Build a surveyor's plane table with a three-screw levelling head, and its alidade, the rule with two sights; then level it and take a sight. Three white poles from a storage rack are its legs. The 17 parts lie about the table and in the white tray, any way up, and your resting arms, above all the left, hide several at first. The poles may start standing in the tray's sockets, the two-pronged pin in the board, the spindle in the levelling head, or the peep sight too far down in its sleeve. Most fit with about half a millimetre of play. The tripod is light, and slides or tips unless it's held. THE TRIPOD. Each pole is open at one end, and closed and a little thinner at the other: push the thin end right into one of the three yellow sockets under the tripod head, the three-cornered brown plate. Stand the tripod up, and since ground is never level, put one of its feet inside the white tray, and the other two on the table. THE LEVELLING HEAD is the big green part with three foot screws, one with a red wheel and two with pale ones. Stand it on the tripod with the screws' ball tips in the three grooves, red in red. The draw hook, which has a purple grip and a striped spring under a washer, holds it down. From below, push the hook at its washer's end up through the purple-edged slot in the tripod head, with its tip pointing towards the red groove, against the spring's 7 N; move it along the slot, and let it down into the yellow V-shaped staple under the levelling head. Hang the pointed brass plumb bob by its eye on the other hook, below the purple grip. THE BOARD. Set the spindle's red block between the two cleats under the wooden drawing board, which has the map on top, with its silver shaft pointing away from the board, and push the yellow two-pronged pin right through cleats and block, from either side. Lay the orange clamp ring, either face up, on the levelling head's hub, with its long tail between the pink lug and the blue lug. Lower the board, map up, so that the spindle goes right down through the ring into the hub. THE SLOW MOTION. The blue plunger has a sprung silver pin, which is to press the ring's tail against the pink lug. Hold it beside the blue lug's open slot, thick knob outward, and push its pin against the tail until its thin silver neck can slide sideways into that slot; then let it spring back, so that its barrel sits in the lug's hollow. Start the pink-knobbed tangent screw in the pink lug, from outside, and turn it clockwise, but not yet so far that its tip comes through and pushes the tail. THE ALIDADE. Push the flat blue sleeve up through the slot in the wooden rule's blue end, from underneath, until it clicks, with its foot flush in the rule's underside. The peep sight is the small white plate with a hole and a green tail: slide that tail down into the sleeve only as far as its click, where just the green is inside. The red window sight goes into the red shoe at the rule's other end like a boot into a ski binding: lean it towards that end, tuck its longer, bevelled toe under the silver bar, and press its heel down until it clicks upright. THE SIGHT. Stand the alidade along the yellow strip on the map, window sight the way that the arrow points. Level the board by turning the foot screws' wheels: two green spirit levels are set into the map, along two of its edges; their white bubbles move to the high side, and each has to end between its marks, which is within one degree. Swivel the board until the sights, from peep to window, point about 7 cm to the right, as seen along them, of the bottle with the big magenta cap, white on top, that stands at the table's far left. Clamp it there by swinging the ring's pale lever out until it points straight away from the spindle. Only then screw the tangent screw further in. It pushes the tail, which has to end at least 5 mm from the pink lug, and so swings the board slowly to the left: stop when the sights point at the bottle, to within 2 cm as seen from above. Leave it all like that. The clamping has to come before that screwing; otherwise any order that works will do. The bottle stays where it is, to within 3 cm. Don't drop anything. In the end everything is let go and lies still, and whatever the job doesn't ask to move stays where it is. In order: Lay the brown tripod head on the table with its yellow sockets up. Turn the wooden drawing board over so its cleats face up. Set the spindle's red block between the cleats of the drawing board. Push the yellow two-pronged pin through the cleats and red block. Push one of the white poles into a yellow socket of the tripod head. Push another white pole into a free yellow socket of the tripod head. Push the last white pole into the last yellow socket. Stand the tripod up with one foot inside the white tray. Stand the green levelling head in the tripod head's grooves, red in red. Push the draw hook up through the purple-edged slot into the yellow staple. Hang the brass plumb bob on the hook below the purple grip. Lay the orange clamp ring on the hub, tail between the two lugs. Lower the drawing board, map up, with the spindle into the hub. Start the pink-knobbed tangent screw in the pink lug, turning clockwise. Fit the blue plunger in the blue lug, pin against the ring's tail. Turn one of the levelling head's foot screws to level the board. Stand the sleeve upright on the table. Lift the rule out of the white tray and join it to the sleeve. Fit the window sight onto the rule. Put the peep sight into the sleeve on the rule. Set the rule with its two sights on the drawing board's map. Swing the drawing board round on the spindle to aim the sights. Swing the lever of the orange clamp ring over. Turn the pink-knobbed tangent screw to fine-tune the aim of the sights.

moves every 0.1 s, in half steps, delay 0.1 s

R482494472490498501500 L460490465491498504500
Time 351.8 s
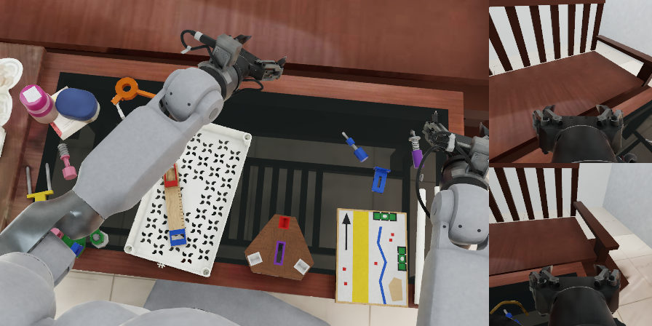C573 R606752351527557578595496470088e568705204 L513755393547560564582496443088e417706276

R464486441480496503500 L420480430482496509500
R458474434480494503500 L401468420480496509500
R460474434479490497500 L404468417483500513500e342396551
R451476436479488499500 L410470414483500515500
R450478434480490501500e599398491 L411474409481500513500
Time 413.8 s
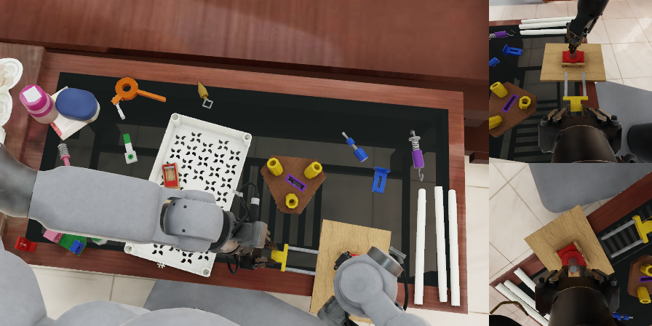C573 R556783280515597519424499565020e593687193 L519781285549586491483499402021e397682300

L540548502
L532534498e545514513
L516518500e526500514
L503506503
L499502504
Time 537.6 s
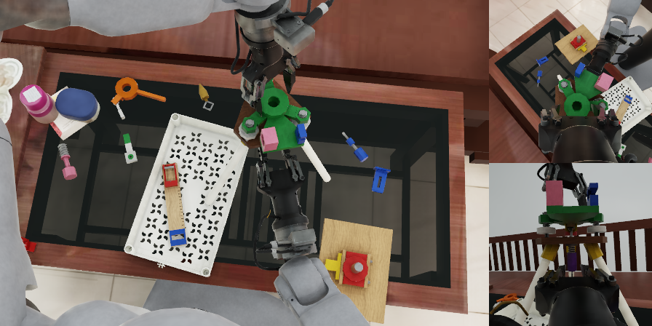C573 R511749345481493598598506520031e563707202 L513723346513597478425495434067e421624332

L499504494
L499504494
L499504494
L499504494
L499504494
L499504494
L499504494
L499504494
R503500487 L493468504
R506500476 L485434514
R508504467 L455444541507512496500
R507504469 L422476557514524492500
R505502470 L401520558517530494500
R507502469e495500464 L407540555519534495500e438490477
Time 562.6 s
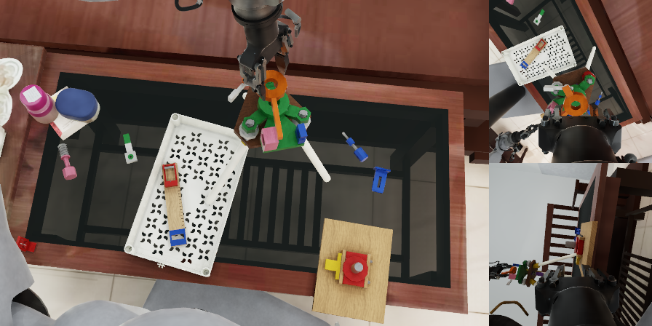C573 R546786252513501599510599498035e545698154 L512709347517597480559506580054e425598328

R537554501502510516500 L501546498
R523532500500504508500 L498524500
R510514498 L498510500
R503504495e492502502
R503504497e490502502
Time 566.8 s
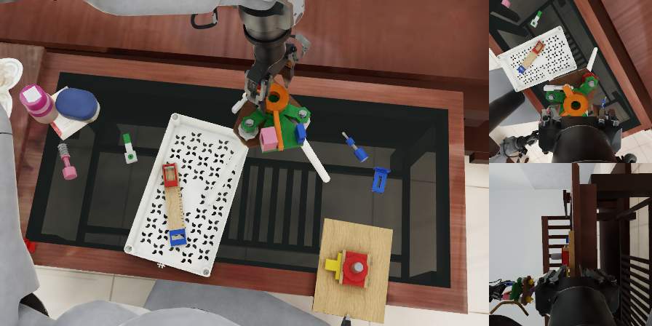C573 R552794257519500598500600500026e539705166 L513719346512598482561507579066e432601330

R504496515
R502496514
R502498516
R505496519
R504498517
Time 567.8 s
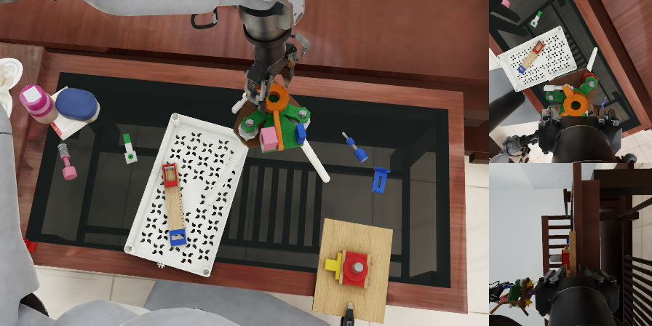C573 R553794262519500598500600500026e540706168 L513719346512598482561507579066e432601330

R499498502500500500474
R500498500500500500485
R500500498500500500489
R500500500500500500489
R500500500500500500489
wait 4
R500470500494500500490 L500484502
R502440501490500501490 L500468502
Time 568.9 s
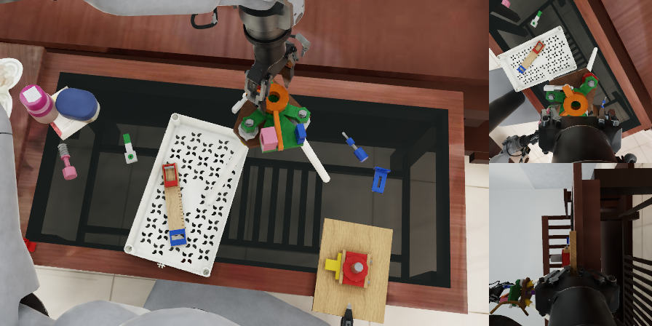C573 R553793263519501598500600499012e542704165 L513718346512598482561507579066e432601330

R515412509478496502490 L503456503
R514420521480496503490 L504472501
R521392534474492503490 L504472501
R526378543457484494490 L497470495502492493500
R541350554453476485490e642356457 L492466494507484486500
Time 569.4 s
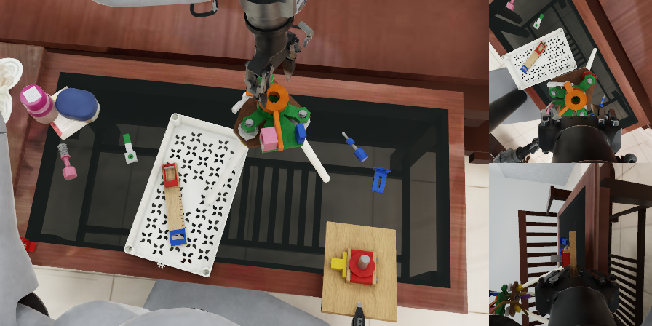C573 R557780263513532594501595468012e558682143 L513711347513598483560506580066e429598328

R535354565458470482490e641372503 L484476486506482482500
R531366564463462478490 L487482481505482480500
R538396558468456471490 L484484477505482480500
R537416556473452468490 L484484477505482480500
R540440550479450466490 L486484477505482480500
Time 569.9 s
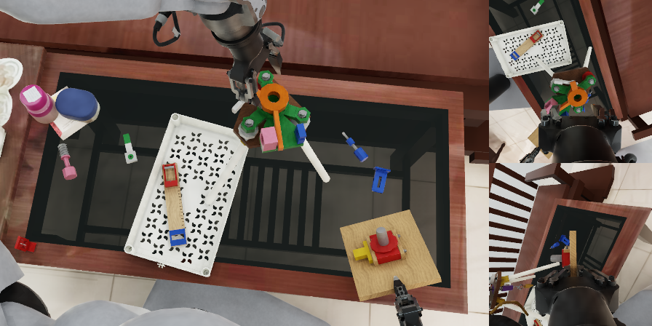C573 R569754273497567574535570438012e594651147 L509706345531595493545492589066e409599323

R541450547485448465490 L486484479503482479500e425512466
R543464540489446466490 L486484479503484479500e426512463
R543470539493444465490 L481486482503484479500
R544476534495446464490 L484486477503482479500
R540476535496446468490 L484486479501482479500
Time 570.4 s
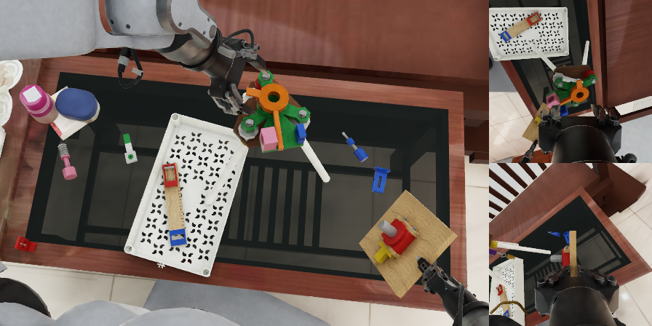C573 R579746280487580558582542460012e605642159 L506702342549587505526480594066e389604314

R536476536498446469490 L485486475500484477500
R536474536500446469490 L484488479500482477500
R531472533503444470490e523488540 L483492475498484478500
R527470532505444470490e530464546 L484490477500484475500
R523466527508444467490 L482490480500484475500
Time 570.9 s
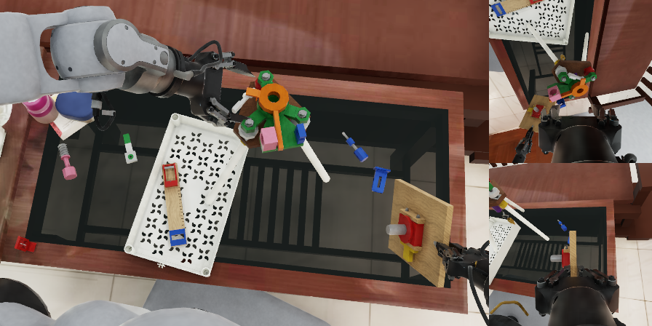C573 R586741287482586548598515510012e608645167 L502699339565575516506475597066e372614301

R513460528510444468490 L484490477498486476500
R499452527517448469490 L485490481498486476500
R489444528525450467490 L483490482498484476500
R469436523530454463490 L482490480496486476500
R460430521533458460490 L484490479496486476500
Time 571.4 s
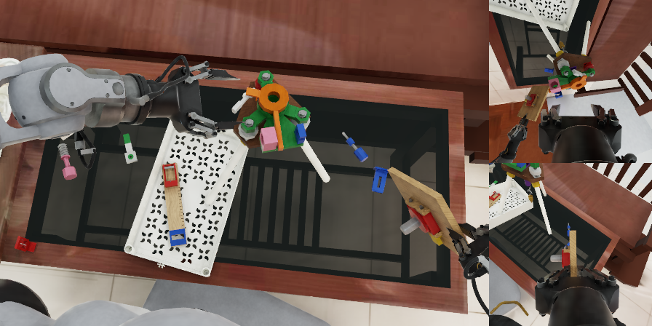C573 R588731293486584552581479555012e611639170 L498695335577558526487476596066e360625284

R447428520534464456490 L483490484498486476500
R441428521536470454490 L482492480495488474500
R429426529536470456490 L481492482495488474500
R427426535539470457490 L481492484495488474500
R427430560542466464490 L483492484495488474500
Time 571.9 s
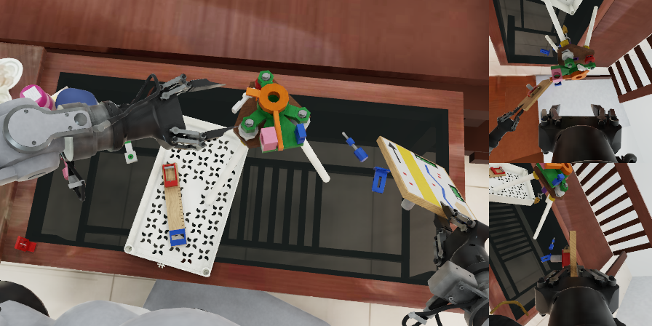C573 R577713300500566575543432560012e610632167 L494691332586539534471482594066e354631267

R429438578544462470490 L483494484496490476500
R441444598546458478490 L486496485496492478500
R449452606545456482490 L485498489495492481500
R453456607545458489490 L485500491496494485500
R447462600544456495490 L488498493496494485500e499494494
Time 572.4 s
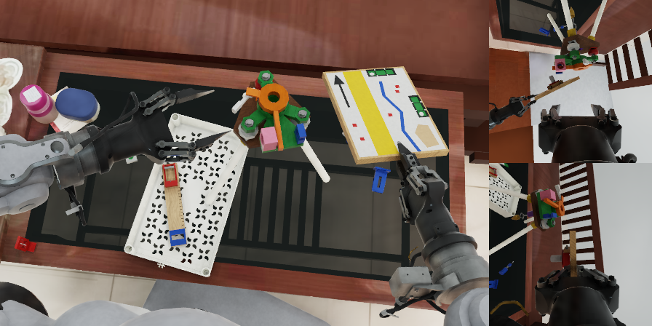C573 R558699322477533592505406535012e610649174 L491688328589521540461492592066e352633259

R430476572540450504490 L488498493497494486500e500492500
R416490544534448510490 L489502490497496488500
R414502528521450511490 L492500492497496488500
R417502523516454513490 L490500494497496488500
R445506518510468508490 L491498496499496488500
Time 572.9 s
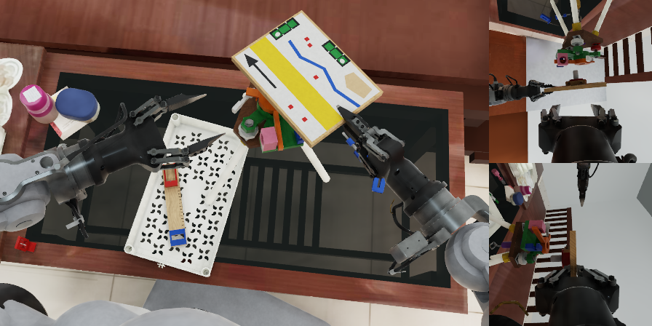C573 R533696334434504575502400507012e606669192 L488687327589511543456499590066e352633257

R467514515503478503490 L491498498499496488500e500524477
R490504511500490502490 L497500497499500494500e500522477
R500490508
R501488506
R501488504
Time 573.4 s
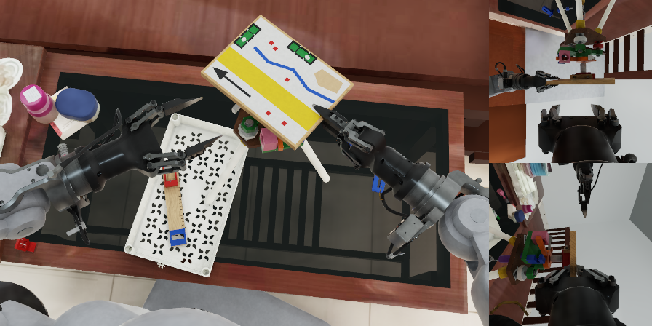C573 R526699336424502565503400506012e603675201 L487687326589506544455502590066e352635255

R501486504e505492505
R501486504e505492505
R500490502
R499494502
R500494502
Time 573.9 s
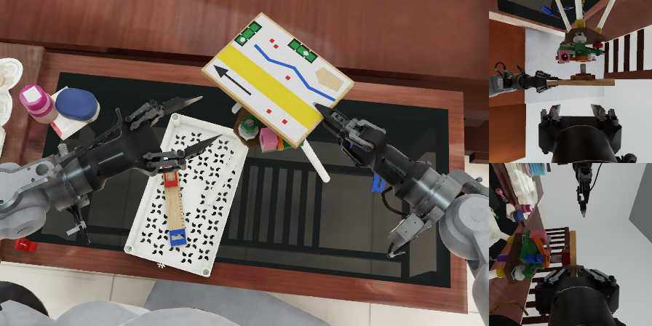C573 R527698336424501565503400506012e604674202 L487686326589505544455502589066e352635255

R500496502
hold
hold
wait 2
R501506498502500501490
R501510496504498501490
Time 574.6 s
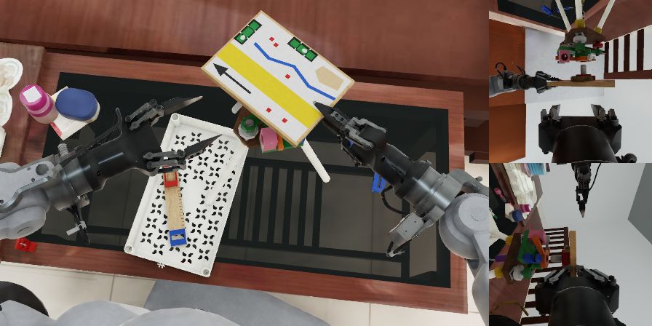C573 R527697336424500565504400505012e604674202 L487686326589505545455502589066e352635255

R501518496
R500518498502498501490
R500514498e508488514
R500516498e512482514
R504510499
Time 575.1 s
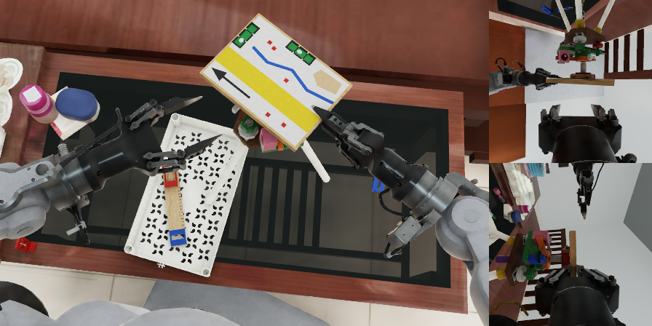C573 R526700335423497564505400502012e604674203 L487686326589505545455502589066e352635255

R502510500
R500512500
R500514500
R498516500e507490513
R498518500e508486514
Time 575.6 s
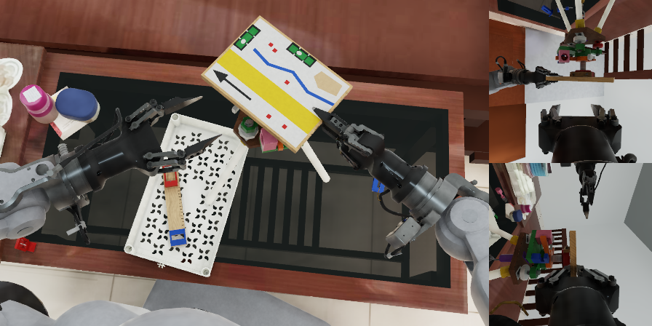C573 R526702336423497564505400502012e604673204 L487686326589505545455502589066e352635255

R500516498
R502514500
R502516500
R500520498
R500516498
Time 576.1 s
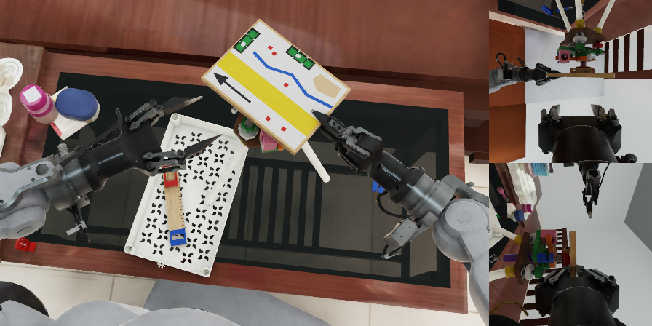C573 R526705336423497564505400502012e605672206 L487686326589505545455502589066e352635255

R498516499e505490511
R498518499e505488513
R500518498
R500514500
R500512500
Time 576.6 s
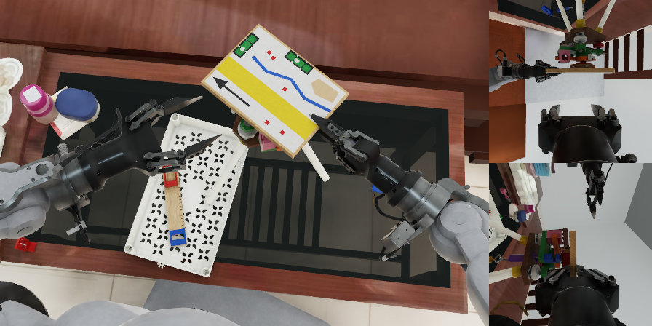C573 R526708335423497564505400502012e606671208 L487686326589505545455502589066e352635255

R500514500
R500514498
R500512498e504492507
R500508500e504492507
R502506500
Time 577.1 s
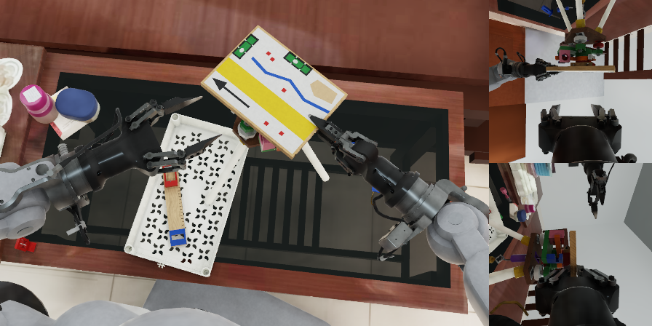C573 R526709335423497564506400502012e605671209 L487686326589505545455502589066e352635255

R502508500
R502508500
R501508498
R501506498
R502506500
R502506500
R500506500
R500504500
R502504500
R500504500
hold
hold
R500500500
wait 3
R500500500500500500529
R500500500500500500529
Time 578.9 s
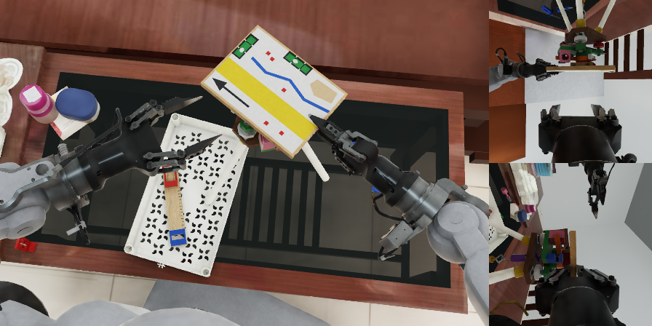C573 R526710336423497564505400502014e606671210 L487686326589505545455502589066e352635255

R500498498500500502523
R498494500500500502506
R498496500
R498496500
R498496500
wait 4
R509498494 L466542505476498510476
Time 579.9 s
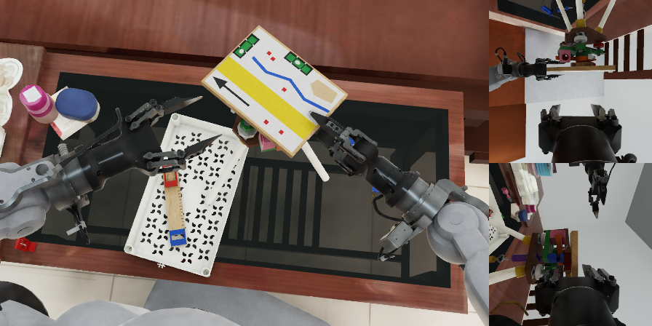C573 R526710335423498564505400502039e606670209 L487686326589505545455502589066e352635254

R515498488 L434582509450496521476
R520502482 L417594513445492527484
R518504481 L417590513447490526500
R516504483 L419590513449486528500e499464502
R515504486 L419592513449484528500e500466523
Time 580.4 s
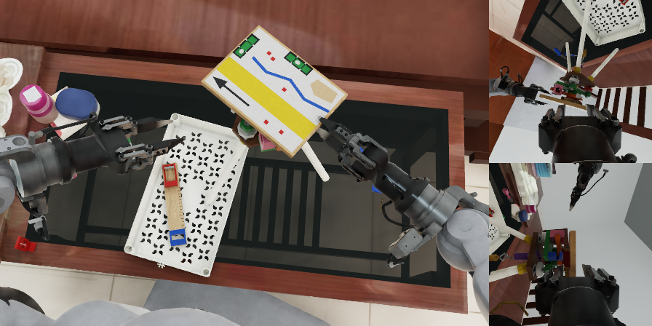C573 R530709332423497564505400502039e607669207 L470708328582542539447532578043e351630247

R515504486e510482499 L421594508450482529500
R513504486e510480499 L419594513452478531500
R514504488 L422592510454476530500
R512502489 L420594510457474532500
R512502489 L421592512459472533500e514486585
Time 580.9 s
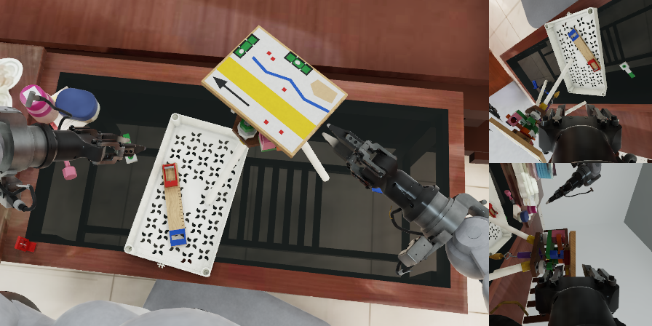C573 R534710330423497564505400502039e609665205 L449732329558577525422544545043e352626257

R509504487 L421592512459472535500e520486600
R509504487 L419596506462470539500
R509504487e507484502 L418596511467468540500
R508504490e507484504 L421598506467466540500
R509502494 L415598507470466543500
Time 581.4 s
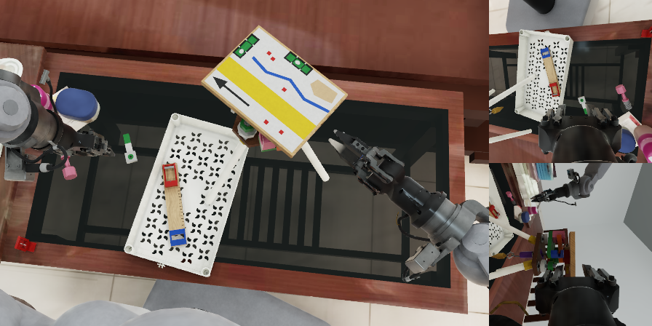C573 R536710327423497564506400502039e610663204 L428756332524597507403524505043e359625281

R511502493 L417594507474468544500
R510502491 L419592506478468543500
R508504492 L431578503485474537500
R508504492 L439564503490480532500e553542554
R508506490 L451550500490482527500e543542540
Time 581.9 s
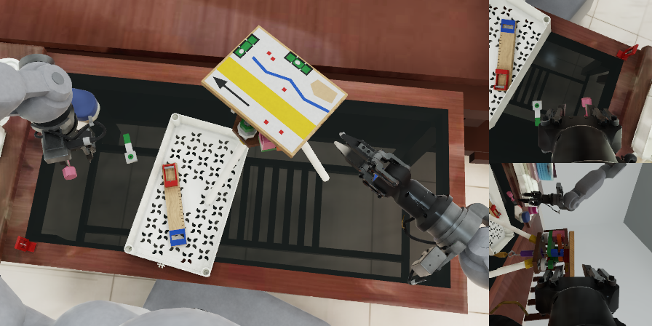C573 R538709326423497564506400502039e611662203 L410778334490599489404487475043e375631306

R508506490e507486504 L462544504491484523500
R504506493e506486507 L480526503497492511500
R504502499 L490510502
L495502497
hold
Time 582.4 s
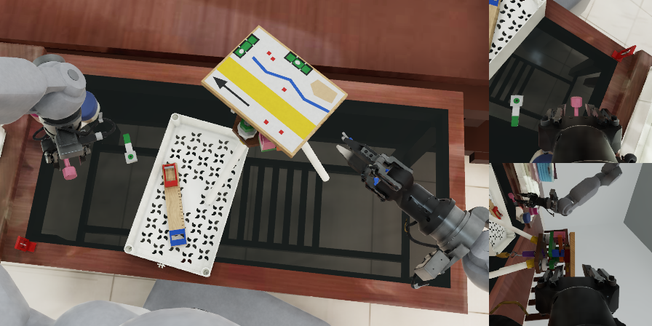C573 R539710324423497564505400502039e612660204 L404784335479596483409475467043e381637312

hold
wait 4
L497502495517500485500
L491504490535500468500
L480500472533498467500
L486500469529498470500
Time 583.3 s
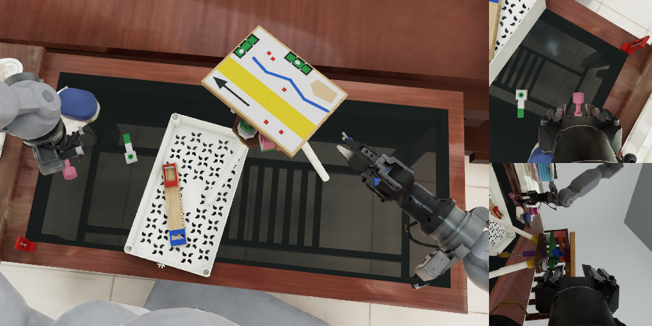C573 R539710324423497564505400502039e612660203 L403785336494600501407494465043e373633303

L495500479525498475500
L488504476518498481500
L492504486518500483500
L488504485515500486500
L490502486506500492500
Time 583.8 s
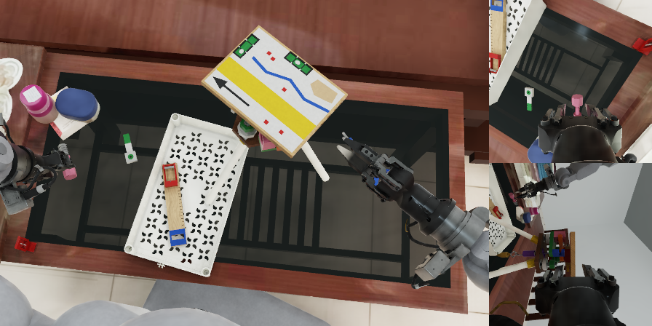C573 R539710324423497564505400502039e612660203 L402785333515596523409523466043e364629292

L492502492
L496500501
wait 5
L502500501495500520500
L507500502487500538500
L540492512490502532500
